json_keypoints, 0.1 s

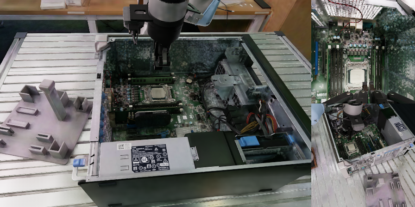R 315 -45 142, -20 0 -98, -98 2 20, 6. Camera 749 -133 505, -63 13 -77, 13 99 7
{"arm": {"points": [339.0, -45.3, 259.9, 327.5, -45.7, 139.7, 301.9, -45.2, 145.0]}}

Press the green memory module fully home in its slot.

{"arm": {"points": [333.0, -43.7, 307.3, 331.0, -44.6, 186.8, 309.1, -44.2, 189.2]}}
